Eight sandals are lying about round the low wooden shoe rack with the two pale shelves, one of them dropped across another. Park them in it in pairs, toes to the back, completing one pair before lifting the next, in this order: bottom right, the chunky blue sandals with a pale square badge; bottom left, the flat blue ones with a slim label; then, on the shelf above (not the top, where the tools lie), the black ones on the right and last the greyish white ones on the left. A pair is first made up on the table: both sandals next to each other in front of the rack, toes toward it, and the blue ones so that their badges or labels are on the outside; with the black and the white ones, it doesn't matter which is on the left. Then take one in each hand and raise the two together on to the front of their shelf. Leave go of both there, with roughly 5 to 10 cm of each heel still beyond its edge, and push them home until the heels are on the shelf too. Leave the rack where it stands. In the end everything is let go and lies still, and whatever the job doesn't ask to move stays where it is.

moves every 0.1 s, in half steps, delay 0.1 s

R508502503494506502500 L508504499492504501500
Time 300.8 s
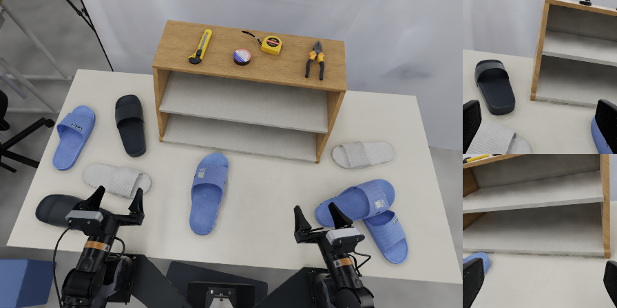C565 R559679290482522596596524512100 L432676300514517598598486489099

R514504505486510505500 L514510499484508501500
R527508508477518510500 L526516500472514500500
R533508511471522512500 L534518499466520501500
R539512513467526513500 L542520496460522499500
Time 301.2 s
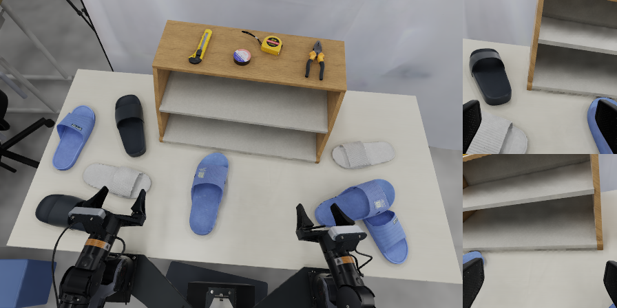C565 R562680290488529595596528504100 L434679300518527595598486485099

R543516510463528513500 L544524496458522500500
R545518510463530513500 L546526494456520502500
R545518508463530513500 L547526492456518504500
R547520508465532513500 L551526490458516506500
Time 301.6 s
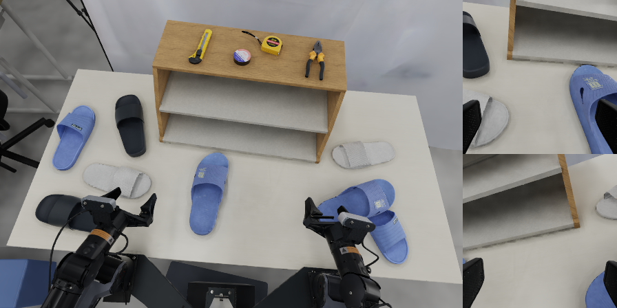C565 R569683292499546589592535483100 L441683299529548583596483477099

R549520508465534511500 L555526487458512506500
R549520508465536511500 L555526485461508509500
R547518506465536509500 L553524488463502511500
R545520506466538507500 L553522486467498513500
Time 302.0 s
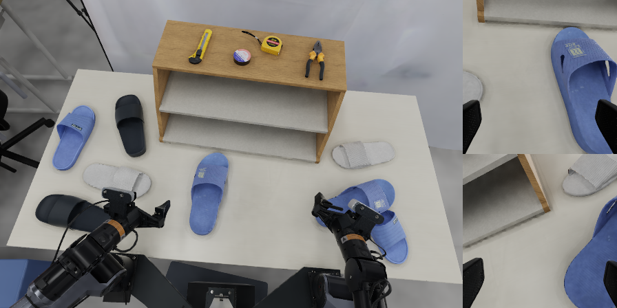C565 R576686293510564576583537458100 L451688296534568565594480472099

R545520506466538507500 L557524481469500513500
R543520506468538505500 L560524477471498514500
R543520506468538505500 L560526475473498516500
R539522507470540503500 L562526473475496516500
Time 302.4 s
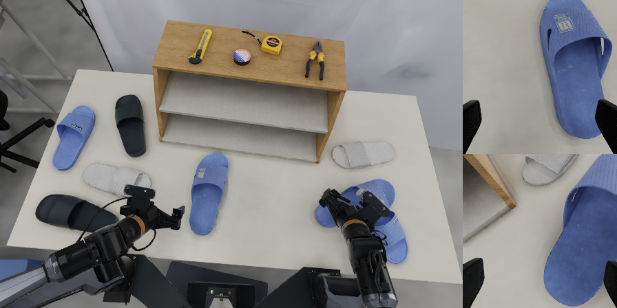C565 R583690294521577560570531435100 L460692292529581552595482475099

R537522507470540501500 L562526471477494518500
R537522507472540498500 L564526469479492518500
R535520505474538496500 L558526469481490518500
R524514504480528496500 L540520477487492513500
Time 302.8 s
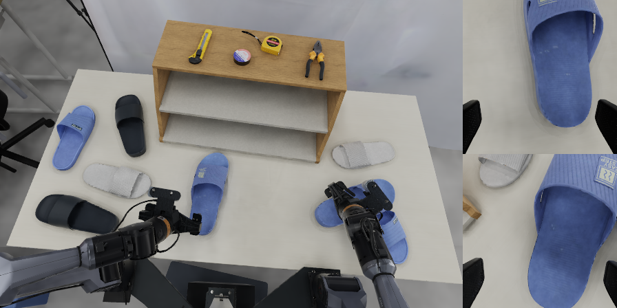C565 R589694295531586541552520417100 L471696288520589542597489478099

R520512502484524495500 L532518477489492511500
R518510502486520495500 L526514480491492511500
R518508502486518495500 L526514480493494509500
R516508503488516495500 L523512484493494509500
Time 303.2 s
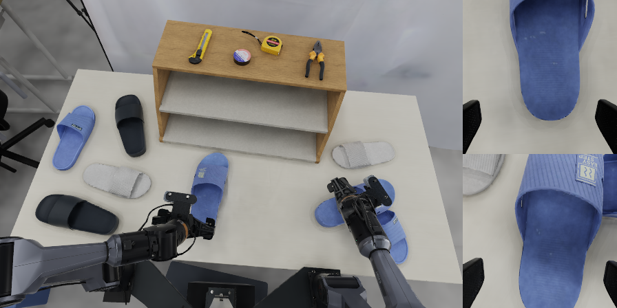C565 R591697296536589527540511409100 L478699284513592537598494482099

R512506501490510495500 L513508489495496506500
R510504501492508495500 L511508491497496506500
R510504501492508495500 L511508489497496506500
R510504501492510495500 L513508489497496506500
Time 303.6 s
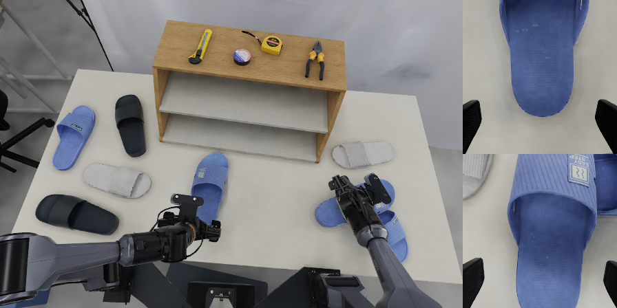C565 R592698296538590522535508407100 L480700283510593535598496483099

R510504501492510497500 L513508489497496506500
R510504501492510497500 L513508489496496504500
R510502501494506497500 L509508491496496504500
R508502499494504497500 L503504494496496504500
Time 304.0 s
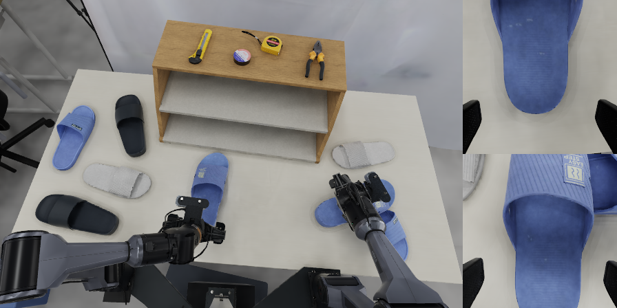C565 R593698296540590517530505405100 L483701281508594534599497484099

R506500499496502496500 L500504496
R506500499 L498502496
R506500499
R506500499
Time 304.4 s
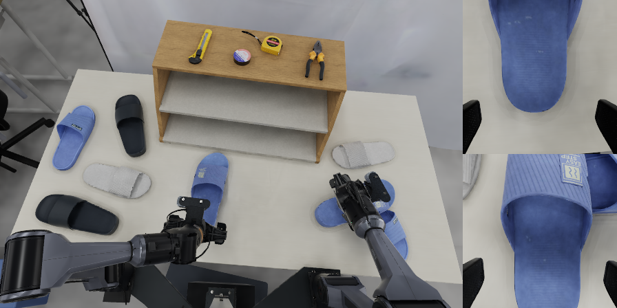C565 R593699296540590516529504404100 L483702281507594534599498485099

R506500499
hold
hold
hold
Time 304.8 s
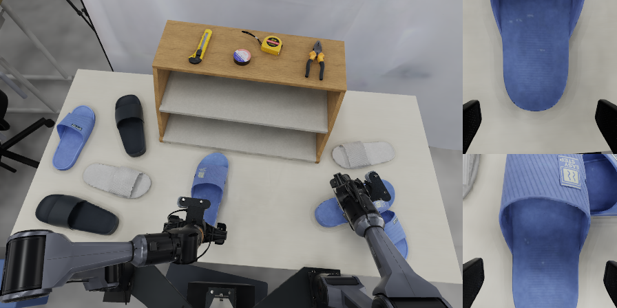C565 R594699296541590515529502404100 L483702281506594533599499485099

hold
R504522504 L503522510
R508544505500500498500 L506542520502498500500
R508570503 L504566528
R506586498500498500500 L503580532
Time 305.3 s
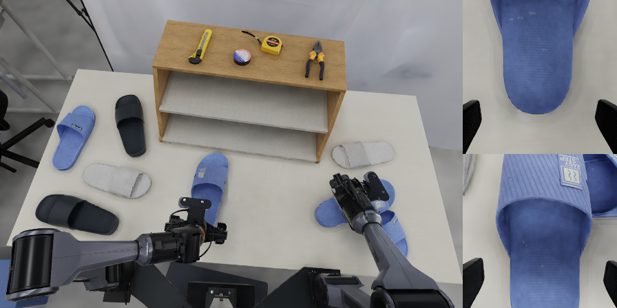C565 R595702296543590513528501404100 L483706282504594533599501486099

R502568496 L500560524
R504560498 L502554522
R506558498 L504552524
R506558496 L502552522
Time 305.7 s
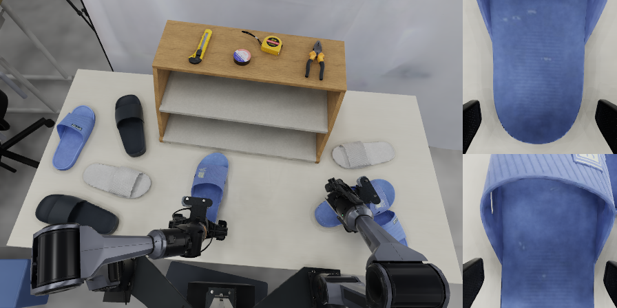C565 R596713297543589514530501405100 L483716285504594534599501487099

R501554494 L503548518
R499536494 L503530510
R498520494 L501516506
R499510492 L498506502
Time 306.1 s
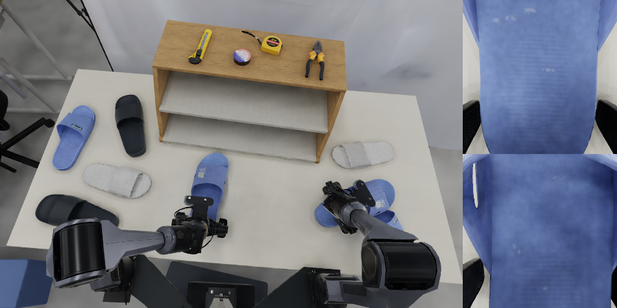C565 R596720297543589515529502404100 L484722288505594534599500486099

R499508490 L496504502
R499506490 L496504500
R497506488 L496504500
R499506490498500502460 L496504500500502500460
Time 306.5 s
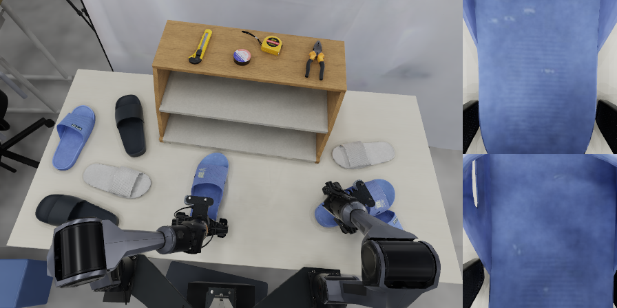C565 R596720297543589515530502405100 L484723288505594534599500486099

R499504494498500502460 L498502500500502500460
R498502498500500502460 L500500500500500500460
R500500498500500502460 L498500500500500500460
R500500498500500502460 L498500500500500500460
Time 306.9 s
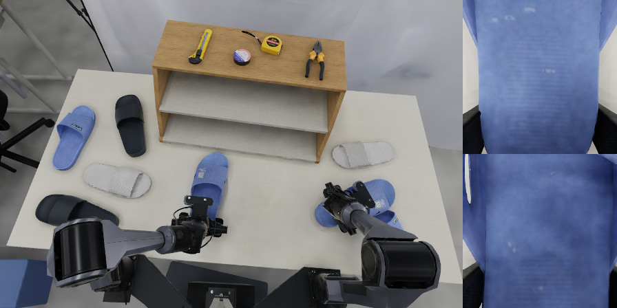C565 R596721296542589514530501405087 L484723288505594534599500486078

L498500500500500500460
R502480500500502500490 L498480502
R504460502 L498462504
R502438502 L500438502
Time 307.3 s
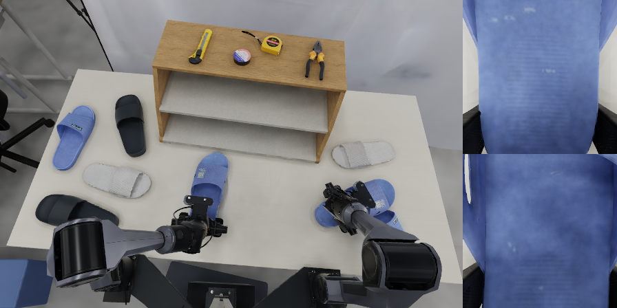C565 R596720296541590514530501405087 L483723288505594534599500485078

R500420504 L504418500
R503436508 L508432501
R503458508 L508456501
R501476510 L508476499
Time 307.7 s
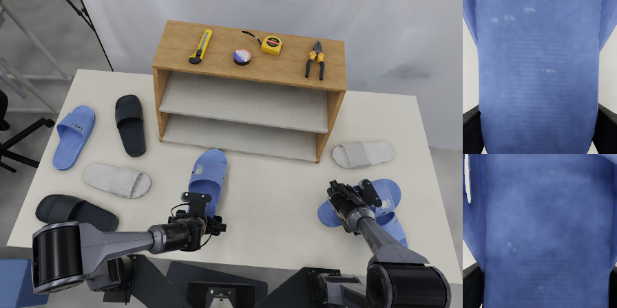C565 R596713295541591512528500404087 L482715288504594533599501486078

R501480514 L510482501
R503482514504496498490 L512480501
R503482516504496498490 L510484503
R501484514 L506490501
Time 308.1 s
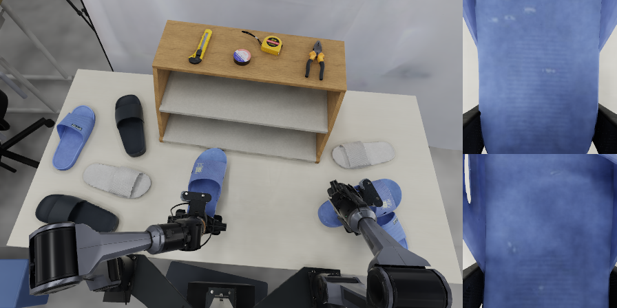C565 R596711295541591512529500404087 L483713288504594534599500487078

R503490508 L504496500
R500496502
hold
hold
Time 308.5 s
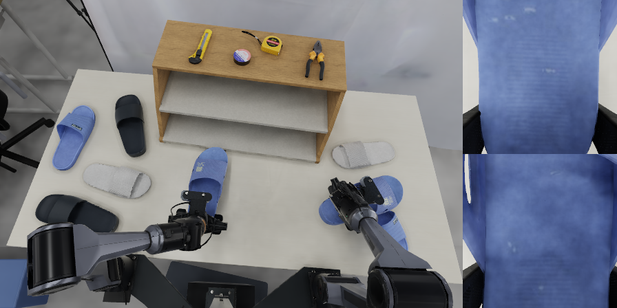C565 R596710296541590513529501404087 L483712288505594534599499486078

hold
R488502499500492500490 L512500497
R476502498500484500490 L522500494
R459506493498470500490 L535502491
R449510488496462500490 L541506489
R439514489498456500490 L547510486
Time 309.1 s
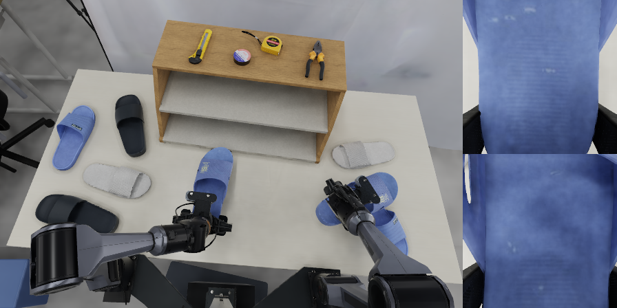C565 R592709296540590517538501408087 L488711287507594534599498485078

R433514490498454502490 L549510486496498502490
R433514490498452502490 L551510486
R433512492498450502490 L551510486
R433512490500450502490 L549510484
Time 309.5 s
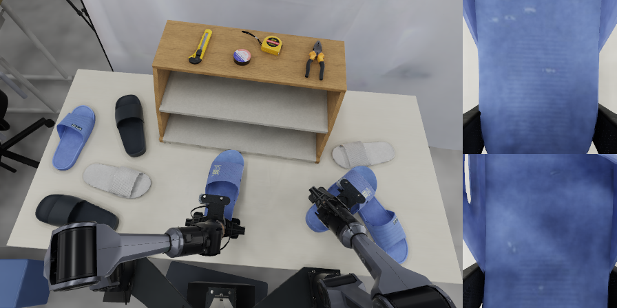C565 R582711294535590526560499420087 L497711285508594533599498485078

R433514488500452502490 L549512484
R433514488500452502490 L549512484
R433514490498452502490 L549512486500498502490
R435512489500450502490 L547512486
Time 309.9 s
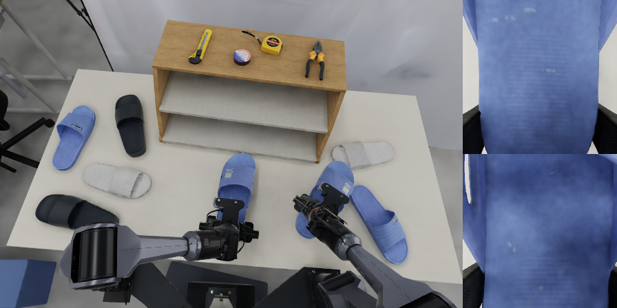C565 R570712293525590534581499442087 L507711282508594533599498484078

R435512489500450502490 L547512486
R437514487500450502490 L545514486502496502490
R441516487500452500490 L541516489
R449518488500454500490 L533520491
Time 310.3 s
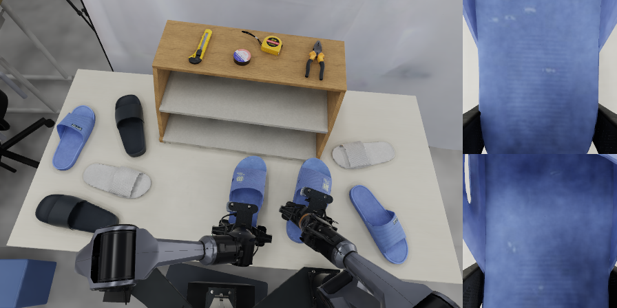C565 R561713291516591539593500462087 L515712280508594534599497484078

R457520490500458500490 L526522494
R476524496500470500490 L514526499
R488526499500482498490 L506528501
R498528500500492498490 L500530502
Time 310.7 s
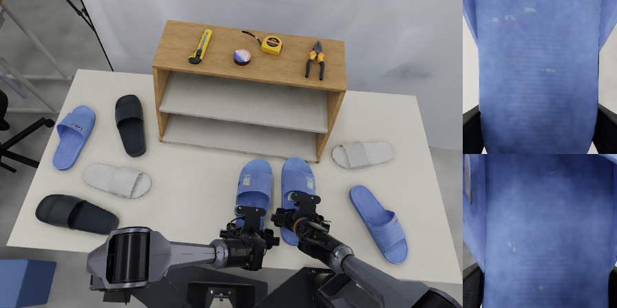C565 R555715291508590543598500482086 L519714278507594534599497485078

R500530500 L502530504
R500530496 L502528504
R498530494 L502528504
R497528490 L500528504
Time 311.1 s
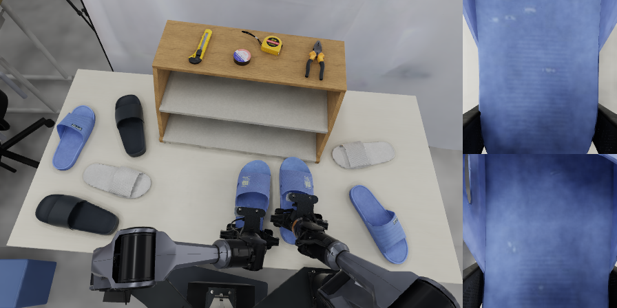C565 R555718292509589545599499484086 L519717279506594534599498487078

R497528488 L498530502
R499528486 L496530502
R499528486494498501490 L494528502
R499526484492498503490 L496526502
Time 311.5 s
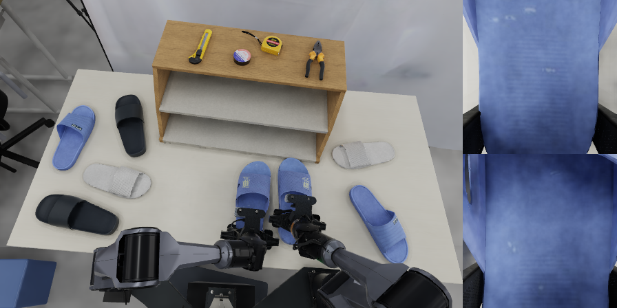C565 R554720292508589545599500484086 L519719279506594534599498487078

R498526482492498503490 L496526502
R501522484492500501514 L496522502502502504522
R505518486494502501514 L494518502502502504522
R505514488494500499512 L496516502502502502518
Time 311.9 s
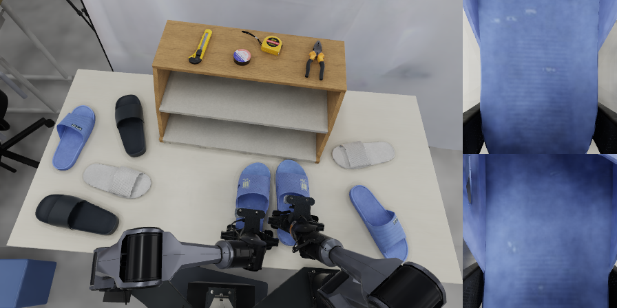C565 R553722291506589544599501485098 L520721279507594535599498486096

R505514486494500499500 L496516500
R505514486494502499500 L494518499
R505514486494502499500 L492518499
R505512486494502501500 L492516499
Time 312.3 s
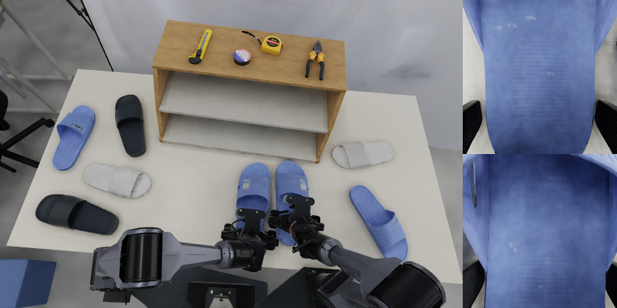C565 R553723291506590544599500485098 L520721279507593535599498485098

R505510490 L494514501
R501506492 L496508500
R502502496 L498504500
hold
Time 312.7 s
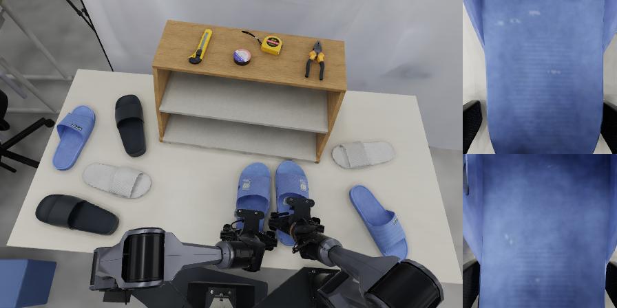C565 R554724290506590542599500485098 L519723279506593535599499485098

hold
hold
hold
R500496504
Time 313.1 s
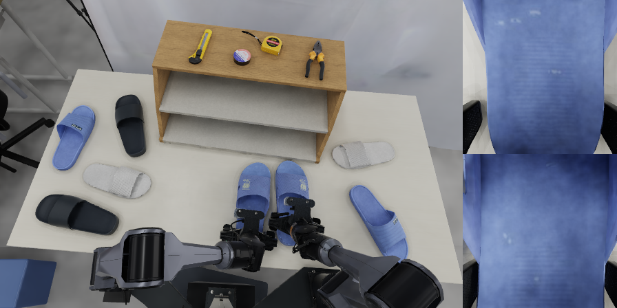C565 R554724290506591542599500484098 L519723279506593535599499485098

R499494506
R497496508
R493498513
R493498515
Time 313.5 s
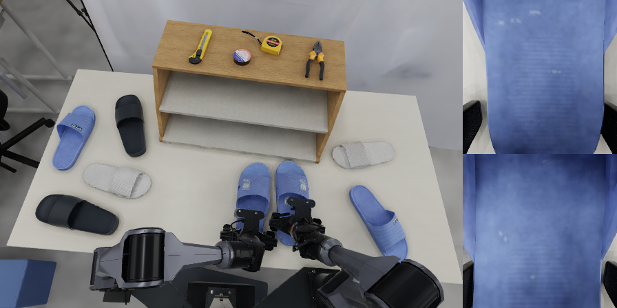C565 R554724289507591541599500484098 L519723279506593535599499485098

R491496513
R491496513
R493494513
R493494511502498500460 L500500500500500500460
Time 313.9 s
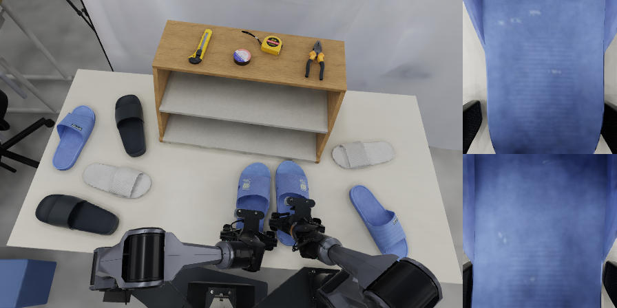C565 R554725289507591541599499484098 L519723279506593535599499485098

R493494511502498500460 L500500500500500500460
R495496508502500500460 L500500500500500500460
R497496506502500500460 L500500500500500500460
R499496506502500500460 L500500500500500500460
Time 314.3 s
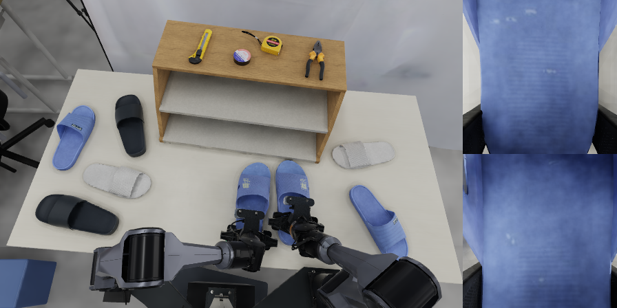C565 R554724290506591541599500485084 L519723279507593535599499485077

R498498504502498500460 L500500500500500500460
R500490504 L500494500
R500484502504500500490 L500488500502500500490
R504470502508500499490 L502476502506500499490
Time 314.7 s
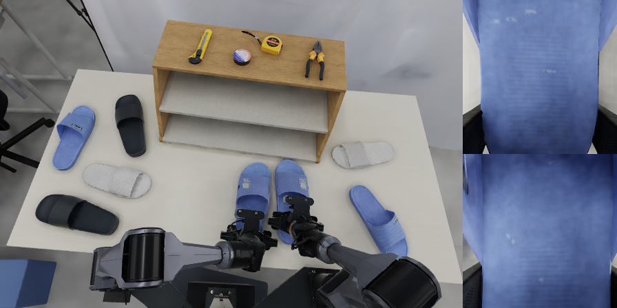C565 R553724291506591541599500485083 L519723279507593535599499485076

R508460501512502499490 L504464506508498499490
R510460501510502497490 L506456505508498499490
R510466499506502498490 L511450509
R506478499 L513456507
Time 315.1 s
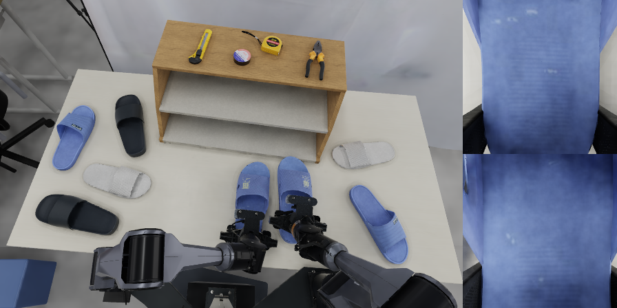C565 R555719291507589545599500484083 L519721279504593537599501486075

R502486502 L512462505
R498492502 L510470505
R498492502 L508472503
R498492502 L508472503
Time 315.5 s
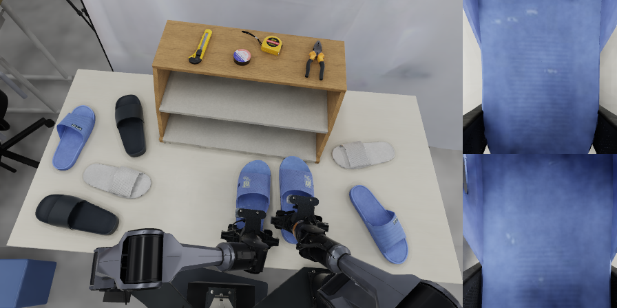C565 R555718291508589545599499484083 L519720279504593538599501487075

R498492504 L508472503
R498494502 L508476503
L506484501
L502494502
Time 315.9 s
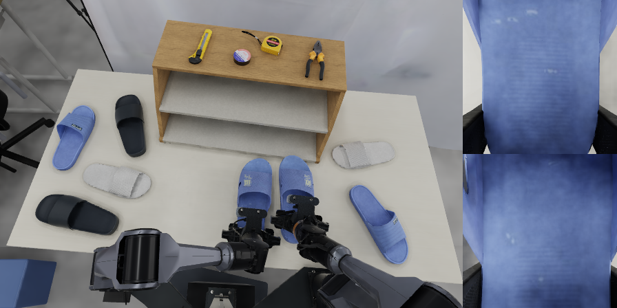C565 R555717291508588546599500484083 L520717280506592538599499487075

hold
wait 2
R504502524 L504498526
R508502546502502502490 L508498549502502500490
R510504567 L512498575504502500490
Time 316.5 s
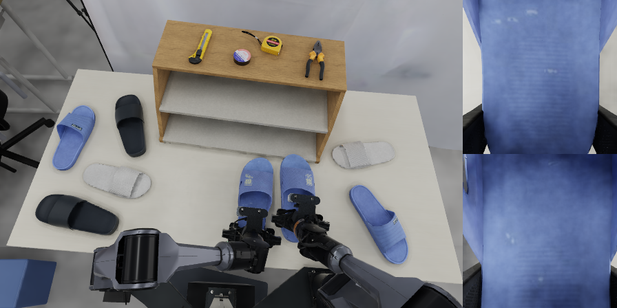C565 R556716293509588546598499482082 L521716281507592539599499486075

R508506576502498502490 L515502587504500498490
R506506572 L515506581504502498490
R506506574 L517510581
R509506578 L519510583
